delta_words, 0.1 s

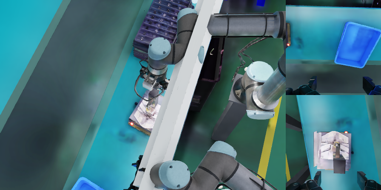R 54 1354 637, -1 100 0, -88 -1 48, 71. L -44 1241 232, -44 89 13, -30 -1 -95, 88. Camera 1660, 0 92 40, 100 0 0

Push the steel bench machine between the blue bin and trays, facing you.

R left 5 down 50 away 3 tipright 1 close 6
